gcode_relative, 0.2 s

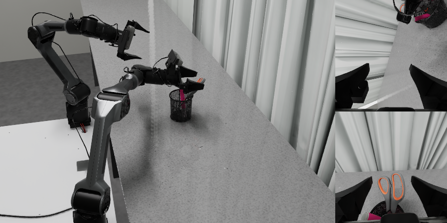R 433 69 166, 98 -7 -21, -7 -100 3, 99. L 269 261 246, 90 12 -43, -40 -18 -90, 99. Camera 26 -1061 808, 21 81 -55, 97 -26 0

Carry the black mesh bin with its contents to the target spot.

T1 G91 G1 X-16.4 Y1.6 Z9.1 A0.0 B0.3 C1.3 S99.8
T2 G91 G1 X0.0 Y0.0 Z0.0 A0.0 B0.0 C0.0 S99.8
